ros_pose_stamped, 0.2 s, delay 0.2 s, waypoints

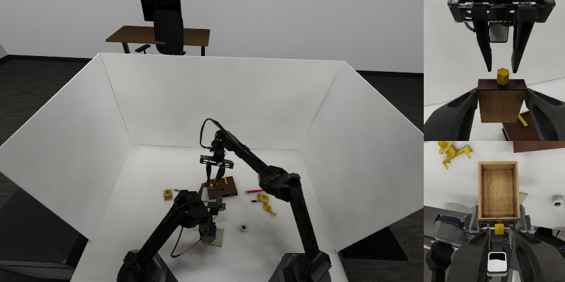R 343 41 216, -54 20 -82, -4 -98 -21, 26. L 337 52 172, 98 -6 21, -1 -97 -22, 59. Camera -114 69 943, 70 -3 -72, -1 -100 3
right_pose: {position: {x: 0.3425, y: 0.0414, z: 0.2161}, orientation: {x: -0.954, y: -0.010, z: 0.281, w: 0.108}}
right_gripper: {position: 0.0257}
left_pose: {position: {x: 0.3367, y: 0.0515, z: 0.1725}, orientation: {x: -0.622, y: 0.091, z: -0.775, w: 0.065}}
left_gripper: {position: 0.0594}

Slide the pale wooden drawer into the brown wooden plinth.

right_pose: {position: {x: 0.3335, y: 0.0451, z: 0.2039}, orientation: {x: -0.953, y: -0.014, z: 0.283, w: 0.108}}
left_pose: {position: {x: 0.3368, y: 0.0510, z: 0.1730}, orientation: {x: -0.624, y: 0.092, z: -0.773, w: 0.067}}
left_gripper: {position: 0.0464}
